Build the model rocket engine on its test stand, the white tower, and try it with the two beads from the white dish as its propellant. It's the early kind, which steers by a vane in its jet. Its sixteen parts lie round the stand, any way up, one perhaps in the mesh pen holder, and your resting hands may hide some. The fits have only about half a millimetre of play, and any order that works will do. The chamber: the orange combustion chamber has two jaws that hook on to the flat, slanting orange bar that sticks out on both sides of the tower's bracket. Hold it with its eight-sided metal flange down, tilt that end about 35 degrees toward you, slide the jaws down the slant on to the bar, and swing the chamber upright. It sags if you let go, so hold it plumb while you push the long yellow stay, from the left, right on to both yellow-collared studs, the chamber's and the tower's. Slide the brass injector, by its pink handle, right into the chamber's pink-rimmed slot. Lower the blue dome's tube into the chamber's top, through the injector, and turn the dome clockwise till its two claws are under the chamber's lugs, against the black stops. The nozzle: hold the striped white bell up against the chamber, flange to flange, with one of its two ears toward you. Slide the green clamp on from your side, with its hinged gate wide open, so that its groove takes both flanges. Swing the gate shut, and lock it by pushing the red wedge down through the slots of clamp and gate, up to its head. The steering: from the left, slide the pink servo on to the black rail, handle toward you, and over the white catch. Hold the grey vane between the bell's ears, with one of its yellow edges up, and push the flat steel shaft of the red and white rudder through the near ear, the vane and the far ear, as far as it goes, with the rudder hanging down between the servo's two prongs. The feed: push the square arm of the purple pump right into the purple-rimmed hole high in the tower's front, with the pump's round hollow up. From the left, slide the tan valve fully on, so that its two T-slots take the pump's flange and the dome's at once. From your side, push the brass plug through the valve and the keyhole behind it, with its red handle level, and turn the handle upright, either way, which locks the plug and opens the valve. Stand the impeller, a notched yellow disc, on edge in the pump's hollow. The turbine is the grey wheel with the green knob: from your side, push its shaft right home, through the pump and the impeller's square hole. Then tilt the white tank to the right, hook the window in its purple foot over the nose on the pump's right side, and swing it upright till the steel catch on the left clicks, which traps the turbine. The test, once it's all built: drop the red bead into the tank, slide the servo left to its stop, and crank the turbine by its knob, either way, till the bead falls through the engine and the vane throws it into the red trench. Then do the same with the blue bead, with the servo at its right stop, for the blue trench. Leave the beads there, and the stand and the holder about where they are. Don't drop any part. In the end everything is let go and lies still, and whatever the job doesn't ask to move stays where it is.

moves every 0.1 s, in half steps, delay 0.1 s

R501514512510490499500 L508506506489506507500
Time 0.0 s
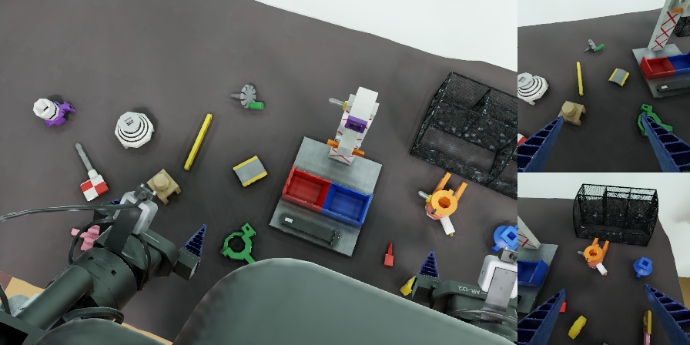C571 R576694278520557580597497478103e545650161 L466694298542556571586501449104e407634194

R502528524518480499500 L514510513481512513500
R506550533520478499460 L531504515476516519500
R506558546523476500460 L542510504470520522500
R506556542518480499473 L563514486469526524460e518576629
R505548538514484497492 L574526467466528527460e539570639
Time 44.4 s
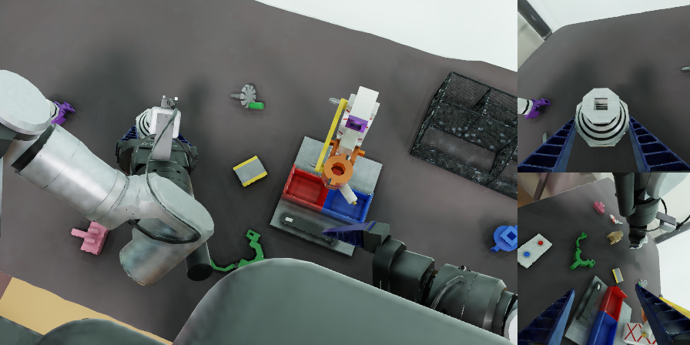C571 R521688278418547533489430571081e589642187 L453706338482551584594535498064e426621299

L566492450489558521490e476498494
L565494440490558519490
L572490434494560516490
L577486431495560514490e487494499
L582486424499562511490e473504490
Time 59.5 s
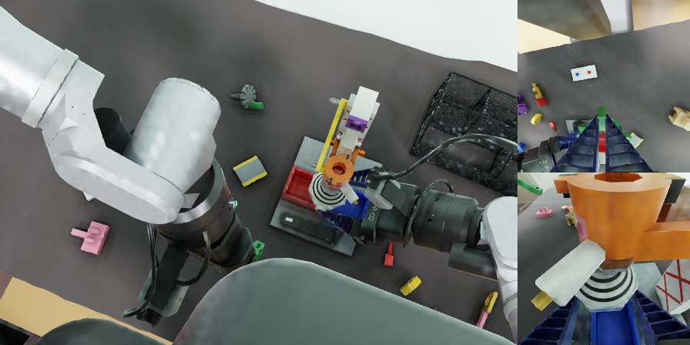C571 R525709308416541535539499592063e577645225 L486680274507598481413516548010e426575302

L601566526531492500491
L606550535533490500491
L599528539530488496491
L586512538525488494491e574538483
L568500539523488494491e550530485
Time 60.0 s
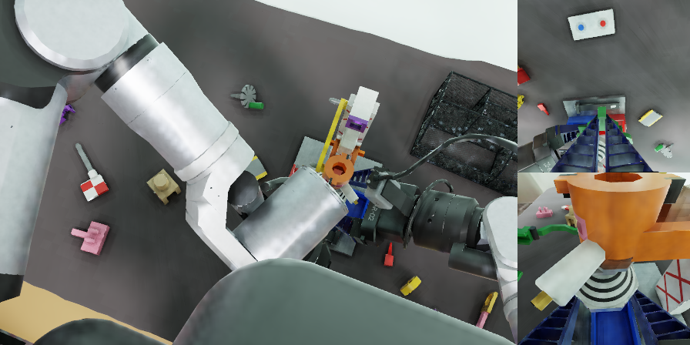C571 R525709308416541535539499592063e577645225 L510694283506599511410501543010e458589304

L551496530519488495491
L535496530509494496491
L522496531
L514498530
L512498522
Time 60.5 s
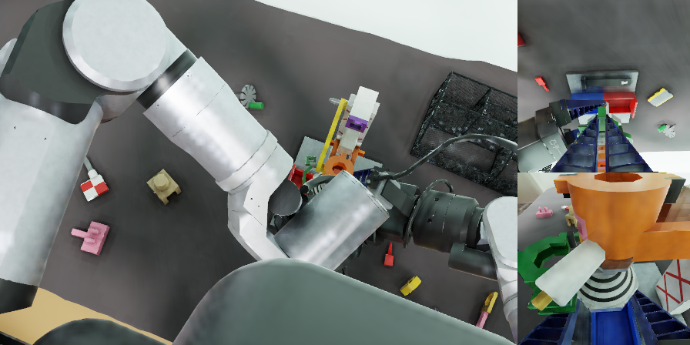C571 R525709308416541535539499592063e577645225 L520694291508597521407499538010e465593302

L507498513
L503498505
hold
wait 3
L502498501502498500491
L503496505502496501491
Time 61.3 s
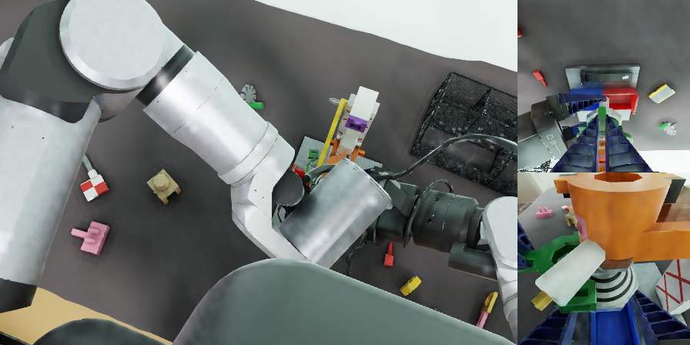C571 R525709308416541535539499592063e577645225 L521694293508597522407500537010e465592302

L506498509
L508498515
L504500509
L503498503
L502496500
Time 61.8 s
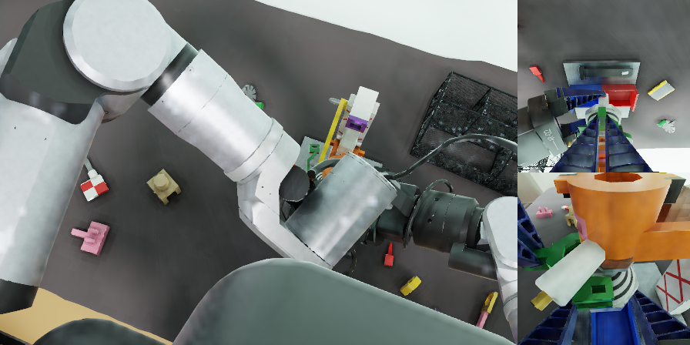C571 R525709308416541535539499592063e577645225 L522693295507597523407499536010e465592302

L502494500
L500494500
R502500500496496499490 L501496504
R504498499494490500490 L502498508
R503498505496492501490 L505498513
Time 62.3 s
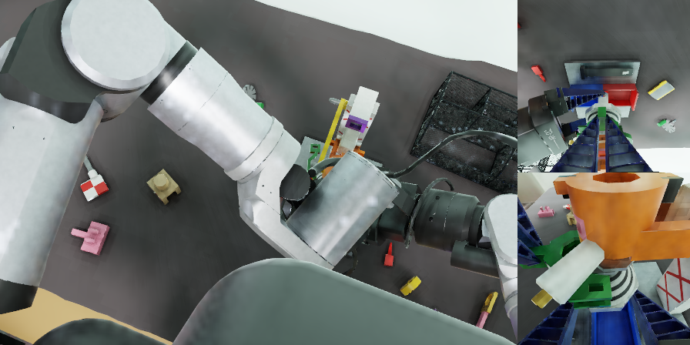C571 R525709308415542533537501593063e577644227 L522693295507597522407499536010e465592302

R501500510 L505500511
R500500506 L502500510
L501500506
hold
Le496510501
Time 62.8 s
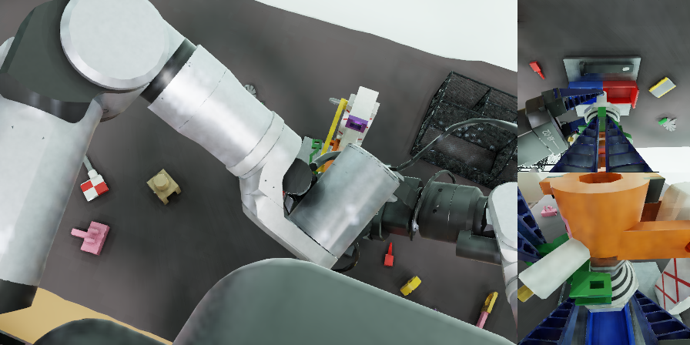C571 R526709309415542530534502594063e576642231 L523693297507597522407499536010e465592302

Le496510501
hold
hold
hold
L502502508
L503502514
